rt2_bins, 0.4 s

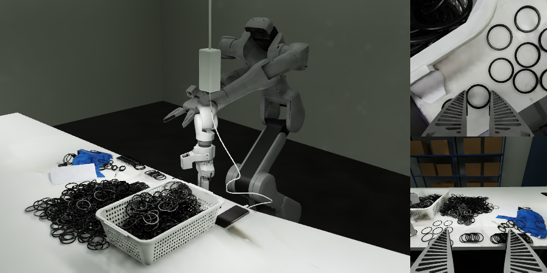R 335 -260 217, 92 0 -38, -1 -100 -2, 119. L 547 115 16, 3 -2 -100, -54 -84 0, 50. Camera 1743 1194 879, -70 -62 -34, -66 75 0

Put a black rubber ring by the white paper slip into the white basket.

0 128 128 128 128 128 128 2 133 131 172 129 116 141 164
